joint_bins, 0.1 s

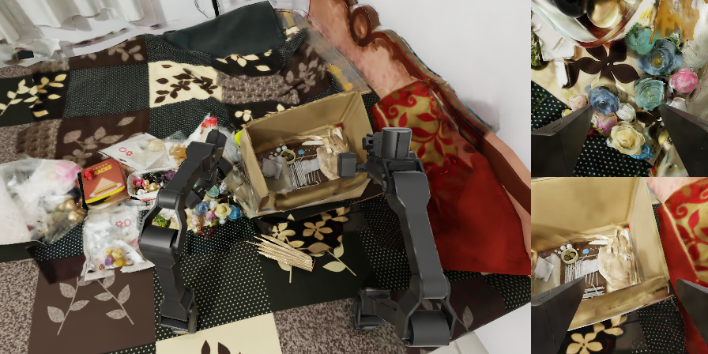R joints -1 71 74 -45 0 -1, 353 -257 289, 75 -1 -66, -1 -100 1, 86. L joints -13 108 86 -63 -14 -63, 373 210 105, 14 22 -97, 78 -62 -3, 66. Camera -129 18 975, 53 0 -85, -2 -100 -1

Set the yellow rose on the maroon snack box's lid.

128 128 128 128 128 128 255 119 127 118 134 125 118 194
